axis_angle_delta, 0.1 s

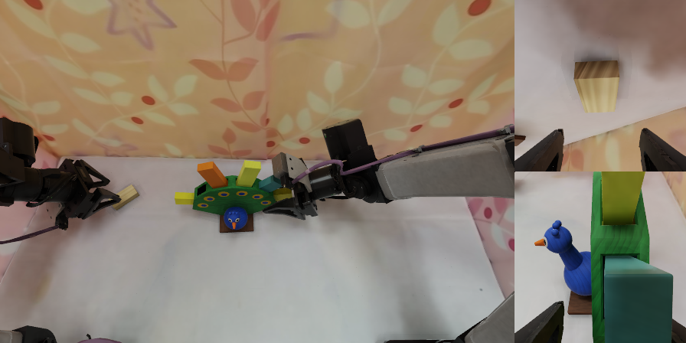R 285 -24 84, -6 91 -41, 100 5 -3, 49. L 319 323 56, 35 -39 -85, 78 63 3, 50. Camera 53 3 574, 52 -1 -86, -1 -100 0

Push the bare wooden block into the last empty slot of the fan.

right position: -0.7 -5.0 1.3; rotation: -0.47 0.85 -0.22 4.3; gripper: 5.0
left position: -0.3 0.5 -0.1; rotation: 0.18 0.79 0.58 2.6; gripper: 5.0
